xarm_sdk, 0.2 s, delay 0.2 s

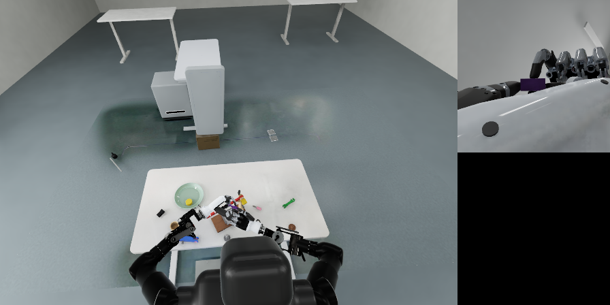R 380 -3 303, 48 41 78, 42 67 -61, 22, tips -26 117 185, -32 165 206, -38 125 157, -59 130 148, -79 136 140. L 381 -2 308, -32 -94 -10, 92 -33 22, 11, tips 10 122 196, 12 168 202, 23 127 151, 45 133 146, 66 138 140. Camera -45 34 1238, 65 -2 -76, -5 -100 -2
right.set_servo_cartesian([379.8, -3.4, 302.6, -38.1, 8.6, -38.9])
right.set_gripper_position(200)
right.move_thumb(-26.4, 116.8, 185.4)
right.move_index(-32.3, 165.0, 205.7)
right.move_middle(-38.2, 124.8, 157.0)
right.move_ring(-58.6, 130.3, 148.2)
right.move_little(-78.9, 136.4, 140.3)
left.set_servo_cartesian([381.3, -2.2, 307.6, 114.0, 76.0, 4.7])
left.set_gripper_position(99)
left.move_thumb(9.9, 122.3, 195.6)
left.move_index(12.4, 167.8, 201.9)
left.move_middle(22.9, 127.2, 150.8)
left.move_ring(44.6, 132.9, 145.6)
left.move_little(65.9, 137.6, 140.2)

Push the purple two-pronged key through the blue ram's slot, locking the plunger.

right.set_gripper_position(0)
left.set_servo_cartesian([381.3, -2.2, 307.6, 113.5, 76.4, 4.2])
left.set_gripper_position(176)
left.move_thumb(9.9, 122.0, 195.7)
left.move_index(12.3, 170.7, 202.4)
